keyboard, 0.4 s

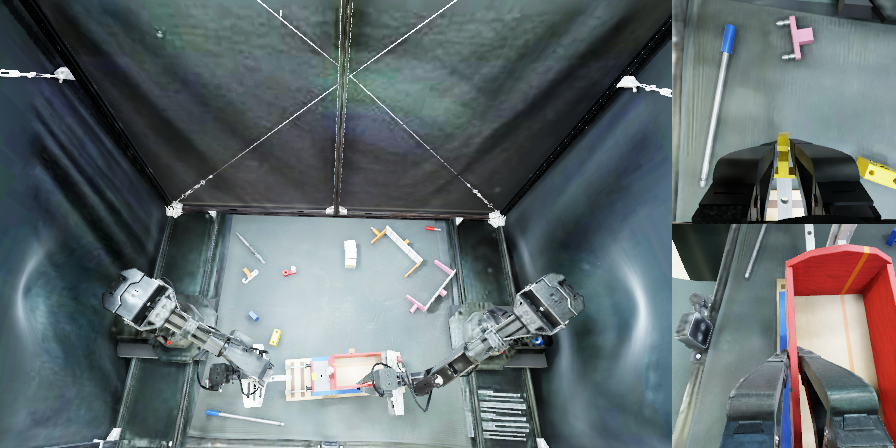R 92 1088 65, -83 55 -7, -7 1 100, 5. L -204 1143 85, -26 97 -3, -6 1 100, 8. Camera 1235, 2 89 45, 100 -2 0

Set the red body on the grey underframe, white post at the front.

R> f6 w1 x5 L> x8
